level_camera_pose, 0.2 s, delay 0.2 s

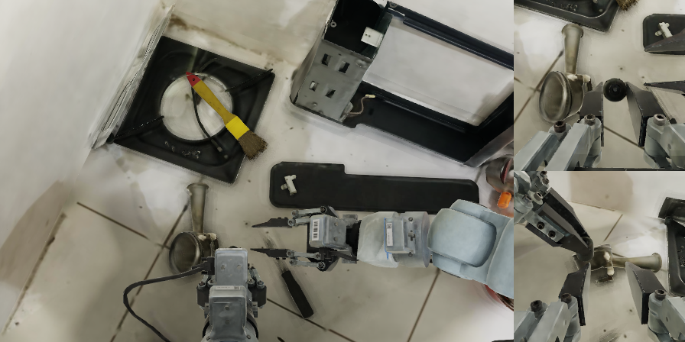R 3 1081 205, -92 39 9, 5 -11 99, 32. L -35 1079 182, -1 74 67, 100 0 2, 19. Camera 1188, 0 96 27, 100 0 0
R501770301408539509505489599032 L491770296499574567600500502019

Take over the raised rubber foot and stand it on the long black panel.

R499771298407537504500488599034 L491770296499574567600500502000
